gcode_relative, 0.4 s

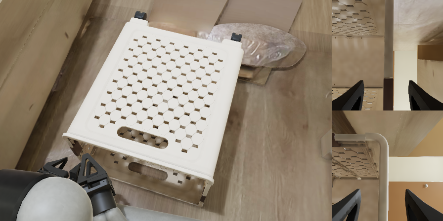R 256 259 284, 83 56 0, 0 0 100, 46. L 284 347 154, 87 -11 -48, 12 99 -1, 46. Camera 34 24 986, 49 9 -86, 18 -98 0

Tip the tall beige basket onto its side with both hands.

M2
